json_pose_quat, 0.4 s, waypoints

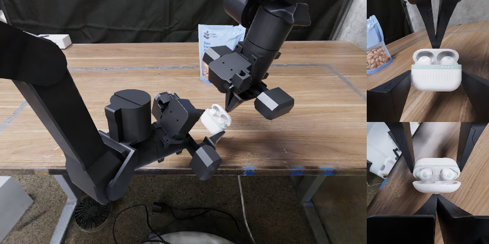R 343 -73 109, 8 23 -97, 81 54 20, 0. L 325 -30 79, 60 -79 -15, -79 -56 -24, 57. Camera -18 17 376, 76 2 -65, 1 -100 -2
{"right": {"position": [0.343, -0.073, 0.109], "rotation": [0.017, -0.460, -0.879, -0.124], "gripper": 0.000}, "left": {"position": [0.325, -0.030, 0.079], "rotation": [0.217, 0.632, -0.417, 0.616], "gripper": 0.057}}

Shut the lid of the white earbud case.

{"right": {"position": [0.333, -0.062, 0.114], "rotation": [0.023, -0.459, -0.879, -0.125]}, "left": {"position": [0.325, -0.032, 0.082], "rotation": [0.217, 0.629, -0.416, 0.621], "gripper": 0.017}}
